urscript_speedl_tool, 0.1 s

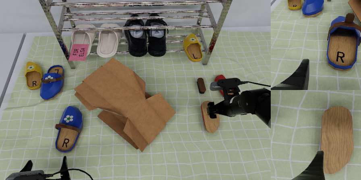R 309 671 344, -2 95 32, 99 -2 11, 77. L -275 666 155, -12 41 91, 99 3 12, 100. Camera 777, 0 84 54, 100 0 0

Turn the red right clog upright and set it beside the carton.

speedl(in_tool([0.049, -0.008, 0.017, 0.04, -0.26, -0.01]), a=5) # right
rq_move(59) # right
speedl(in_tool([0.000, 0.000, 0.000, 0.00, 0.00, 0.00]), a=5) # left
rq_move(0) # left
